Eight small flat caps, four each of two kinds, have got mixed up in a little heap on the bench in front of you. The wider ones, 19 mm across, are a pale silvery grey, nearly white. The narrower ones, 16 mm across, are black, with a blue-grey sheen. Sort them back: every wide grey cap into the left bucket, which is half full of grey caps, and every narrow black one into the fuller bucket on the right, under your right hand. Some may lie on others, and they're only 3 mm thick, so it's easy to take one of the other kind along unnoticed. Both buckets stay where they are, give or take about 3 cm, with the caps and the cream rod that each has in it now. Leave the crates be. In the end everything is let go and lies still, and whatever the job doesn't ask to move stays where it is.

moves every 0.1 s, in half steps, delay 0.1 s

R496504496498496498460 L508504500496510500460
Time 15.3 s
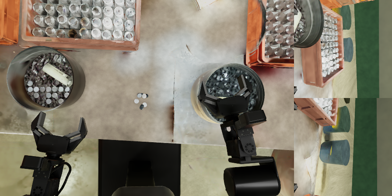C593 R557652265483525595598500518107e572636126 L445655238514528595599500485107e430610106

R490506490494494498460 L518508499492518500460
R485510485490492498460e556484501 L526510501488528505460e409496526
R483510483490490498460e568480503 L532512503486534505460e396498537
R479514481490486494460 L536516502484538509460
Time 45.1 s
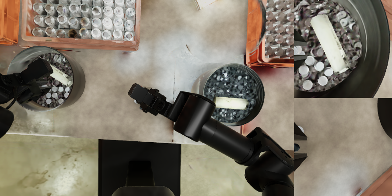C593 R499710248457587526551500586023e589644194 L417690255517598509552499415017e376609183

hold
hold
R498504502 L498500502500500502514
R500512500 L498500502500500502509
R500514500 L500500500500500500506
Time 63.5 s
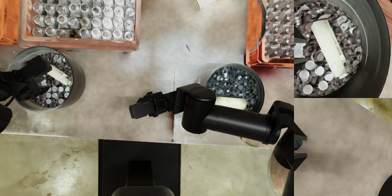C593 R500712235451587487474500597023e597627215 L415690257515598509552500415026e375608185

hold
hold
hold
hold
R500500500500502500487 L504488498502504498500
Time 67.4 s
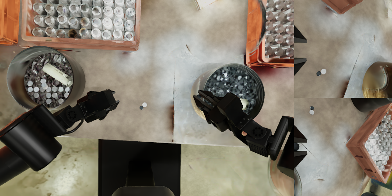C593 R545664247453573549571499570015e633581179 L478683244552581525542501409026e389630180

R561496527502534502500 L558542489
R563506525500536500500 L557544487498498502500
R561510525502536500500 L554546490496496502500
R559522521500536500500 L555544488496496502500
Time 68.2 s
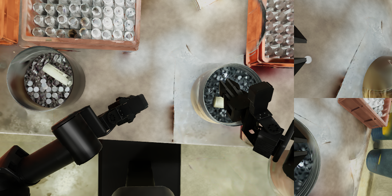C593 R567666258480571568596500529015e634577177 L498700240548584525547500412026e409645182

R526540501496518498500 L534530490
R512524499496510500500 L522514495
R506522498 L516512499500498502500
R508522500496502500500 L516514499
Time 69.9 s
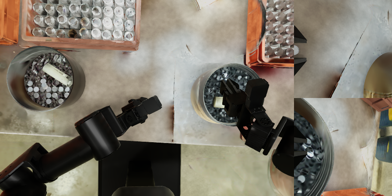C593 R572678258489575566599500517015e633586179 L507709238544586525549500413026e419649183

R500502498500500500505 L498516498
L498518496
L498514496
L498510498
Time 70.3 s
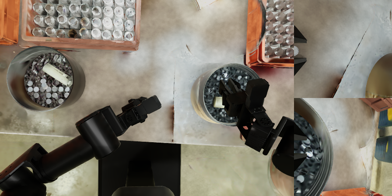C593 R572678259489574566599500517023e633586179 L507712238544586525550500413026e419649182

L500508498
L500504498
hold
hold
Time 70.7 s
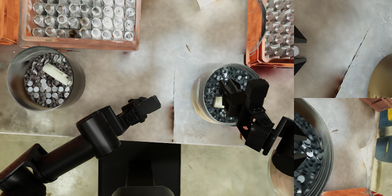C593 R572678258489574566599500517023e633586179 L507713238544586525550500413026e418649182

hold
R500494500 L500502498500500500486
R498486500500502500500 L500502498500500500486
R494478498500504498500 L500502498500500500490
R490472500500504500500 L498502500500500502495
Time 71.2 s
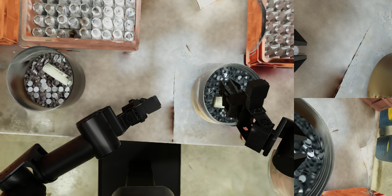C593 R572677258490575566599500515023e633585178 L507713238544586525549500413017e418649182

R484472501502504500500 L498502500500500502495
R486472501502504500500 L498502500500500502495
R480474499502504502500 L500498498500500500505
R482474501502504500500 L500492498
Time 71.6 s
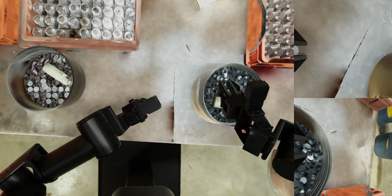C593 R570674257492575566599500512023e633584178 L507713238544586525549500413017e419649182

R480474499 L486472503
R478474499502504500500 L474454509502496498500
R452452492502510500500 L447432520504492494500
R421430482500512502500 L427420521506490490500
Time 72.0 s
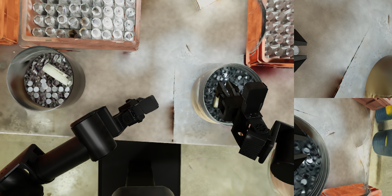C593 R566669255496575566600498507023e633586179 L503707239545586526551500414017e415648181

R409424482502510504500 L419426524508488492500
R415432484504508504500 L425436517506490492500
R446460492502504504500 L458462508502494496500
R476482501 L482488505
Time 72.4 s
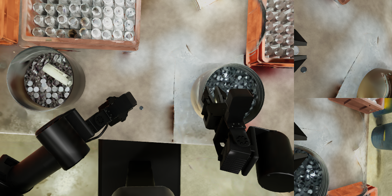C593 R551657251501575566600499499023e630597184 L490693243547582532556500417017e405643176

R500492506 Le494496504
R500494504 Le494496506
R500496504 L498498504
R500496504 L500498504
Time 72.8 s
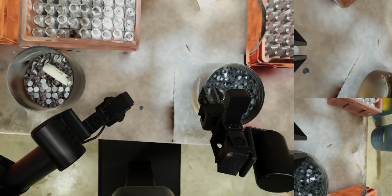C593 R550656251501575566600500499023e630600185 L489693243547582532557500418017e403642175

hold
hold
hold
hold
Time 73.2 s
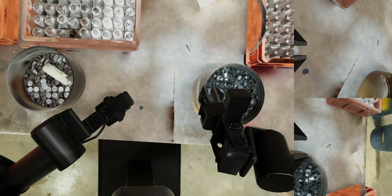C593 R550655252501575567600500499023e630600185 L489692243547582533557500418017e403642176

hold
R490510496500494500500 L488486503
R482518493500488500500 L476474507502498498500
R471532487498484500500 L462458512504496496500
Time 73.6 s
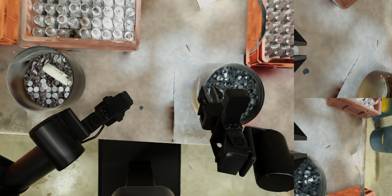C593 R549656252499574567600500502023e629600185 L487691243547582533557500418017e402642175

R467538485496482500500 L454452508502496496500
R465542484496480500500 L450450512502496496500
R467540483496480500500 L449452512504496498500
R465542482494480500500 L447454512
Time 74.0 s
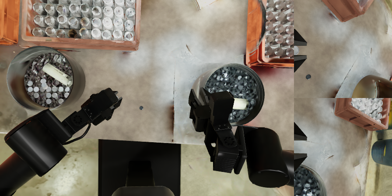C593 R542662250490575565599500516023e628605185 L479681246549579536559500419017e397637173

R465540484496480498500 L446454510502496498500e460464492
R465540484496480498500 L445456512e460460494
R465540484496482500500 L439460515
R467540487496482500500 L441462513498498504500
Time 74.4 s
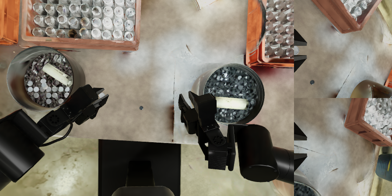C593 R536669247482577562596500528023e626609186 L470673248550578537561499421017e390632171

R467540485496480498500 L439466513498498506500
R467538485496480498500 L437468515498498506500e460450510
R465538488496480498500 L435472513494500508500e455440514
R465538488496482498500 L425480515493500514500
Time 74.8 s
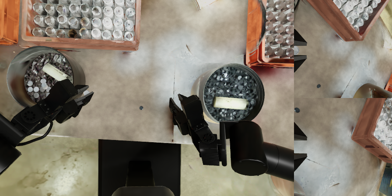C593 R529677244474578557591500541023e623614188 L459666250548580536561499421017e384625171

R465538488496482498500 L427480515493502514500
R465538488496480498500 L429484513491502516500
R467538489496480498500 L427490513489504519500
R465538490496480496500 L427496513487504521500e464408536
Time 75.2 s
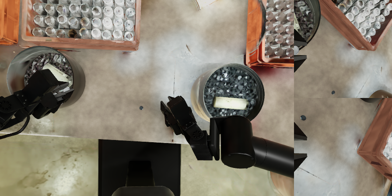C593 R522684242468580550585500553023e619620191 L445663252541586530560499420017e377614175

R465538488496480496500 L425502513487504521500e468402535
R463538490498480498500 L423510513489506523500
R467538489498482498500 L428518511489506521500
R465538488496482496500 L438532509489506517500
